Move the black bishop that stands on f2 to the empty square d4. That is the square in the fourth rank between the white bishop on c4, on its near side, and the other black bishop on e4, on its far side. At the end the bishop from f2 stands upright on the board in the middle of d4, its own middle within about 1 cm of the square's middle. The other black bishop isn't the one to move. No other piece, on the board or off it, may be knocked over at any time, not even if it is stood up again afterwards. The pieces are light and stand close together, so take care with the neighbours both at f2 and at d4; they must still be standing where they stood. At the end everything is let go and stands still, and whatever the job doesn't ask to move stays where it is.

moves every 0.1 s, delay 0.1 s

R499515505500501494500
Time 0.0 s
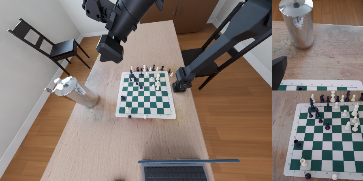C561 R464540311424565502502499600086

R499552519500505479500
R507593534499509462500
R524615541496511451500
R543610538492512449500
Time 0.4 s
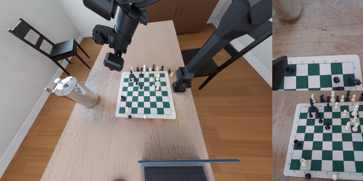C561 R469571322461592507513498599086

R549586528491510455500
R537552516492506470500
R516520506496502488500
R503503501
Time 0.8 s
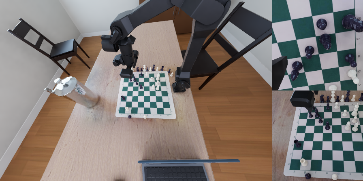C561 R484594330505600499522500598086

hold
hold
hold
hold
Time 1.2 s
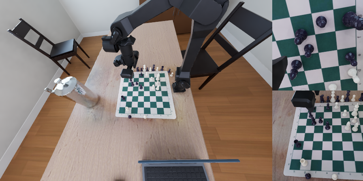C561 R484594330505600499522500598086

R498502495501500500460
R496504490501500500460
R495505486500500500464
R495505486500500500486
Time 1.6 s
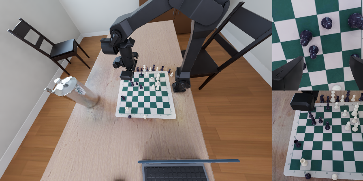C561 R483595327504600500521499598040

R496505487500500500507
R496506488500500500489
R496509489500500500493
R496508491
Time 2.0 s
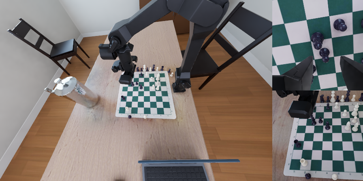C561 R481597322504600500521499598028

R498510495
R499513499
R500516500
R499515500
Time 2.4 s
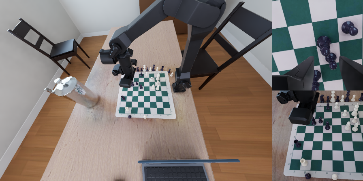C561 R481602320504600500521499598027

R500510500
R500510499
R500512499
R500512500
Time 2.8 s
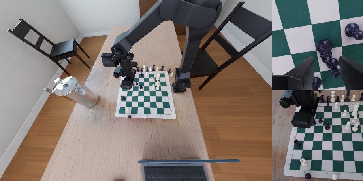C561 R481606320504600500522499598027

R499508500
R499505500
R500503500500500500481
R500502500500500500481
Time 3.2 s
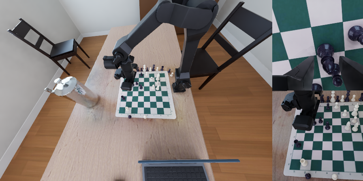C561 R480609320504600500521499598022

R500501500500500500493
hold
R500495500
R500489500
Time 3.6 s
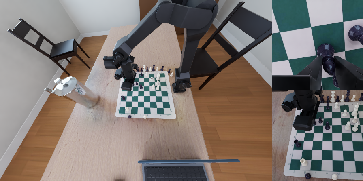C561 R480609320504600500521499598011

R500485500
R500485500
R501485500
R503485500
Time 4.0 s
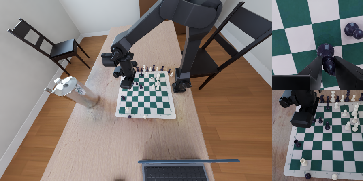C561 R481604320504600500521499598011

R504485500
R503485499
R506488499
R510490498
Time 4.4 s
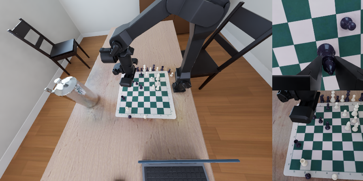C561 R482599320504600500522499598011

R513492498
R509494498
R504497499
hold
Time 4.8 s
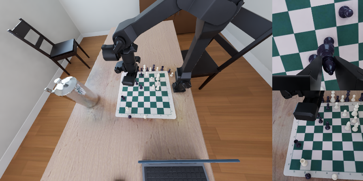C561 R486596320504600500522499598011

hold
hold
R506500499
R512500498
R515501498
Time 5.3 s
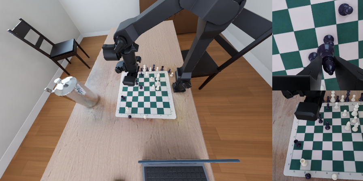C561 R488596319504600500522499598011

R515501498
R510500499
R510500498
R512500497
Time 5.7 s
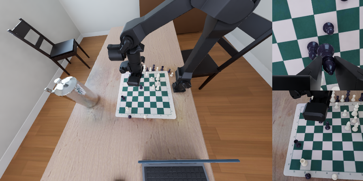C561 R493596319504600500522499598011

R515501496
R514500496
R510500497
R508502496
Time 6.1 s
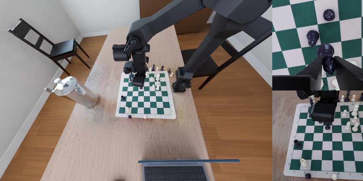C561 R498596317504600500522499598011

R509504493
R511506491
R511506491
R509505492
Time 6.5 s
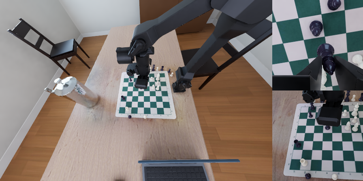C561 R502597315504600500522499598011

R506506494
R503509496
R502510497
R502509497
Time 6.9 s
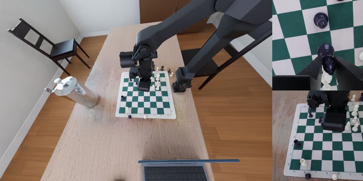C561 R504600313504600500522499598011

R501508497
R502507497
R501506497
R501504498
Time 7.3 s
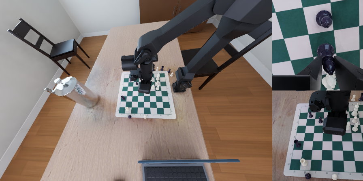C561 R505603311504600500522499598011

R500504499
R500505500
R500505500
R500505500
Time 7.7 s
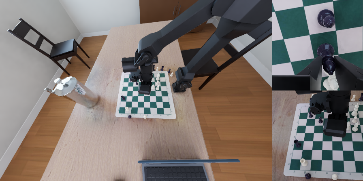C561 R505605311504600500522499598011

R500505500
R500505500
R500504500
R500504500
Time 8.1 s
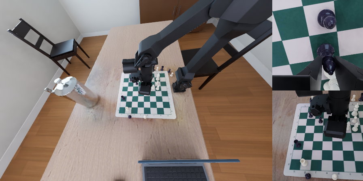C561 R505607311504600500522499598011

R500504500
R500504500
R500505500
R500505500
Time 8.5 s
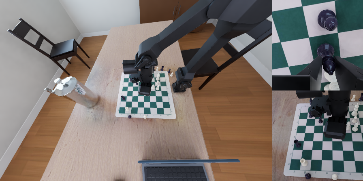C561 R505608311504600500522499598011

R500505500
R500503500
hold
hold
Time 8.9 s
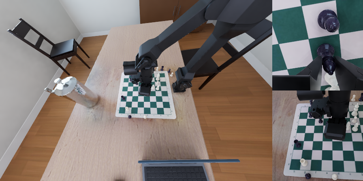C561 R505610311504600500522499598011

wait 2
R500500500500500500517
R501501500500500500517
R501501500500500500510
hold
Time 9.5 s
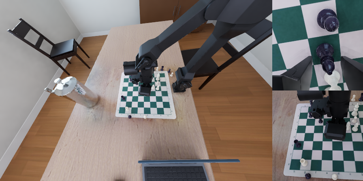C561 R505610311504600501522498598029

R499494500
R499488500
R500485500
R501485500
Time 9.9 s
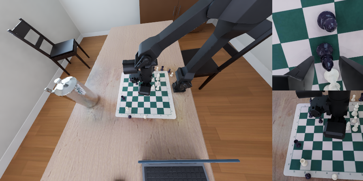C561 R505607311504600501522499598027

R501485500
R500486500
R500485500500500500511
R500485500500500500511
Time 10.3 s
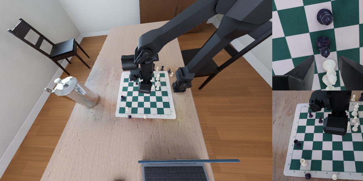C561 R505601311504600501522499598030

R501485500
R500485501
R500485501
R500486500
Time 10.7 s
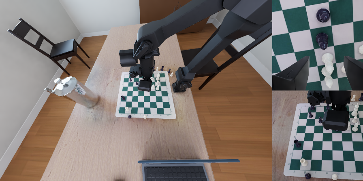C561 R505595311504600501522498598038

R501492500
R500497500
hold
hold
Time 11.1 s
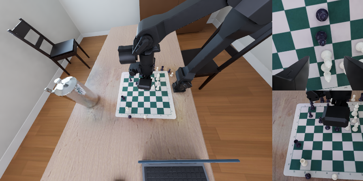C561 R505592311504600501522499598038

hold
hold
hold
hold
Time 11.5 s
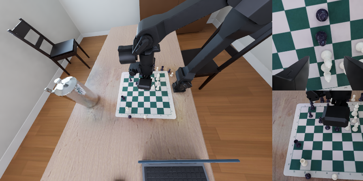C561 R505592311504600501522499598038

hold
hold
hold
hold
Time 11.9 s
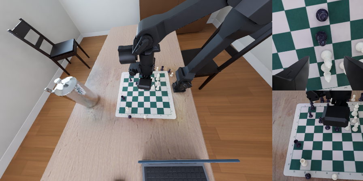C561 R505592311504600501522499598038

hold
hold
hold
hold
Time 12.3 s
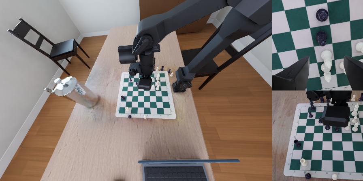C561 R505592311504600501522499598038

done
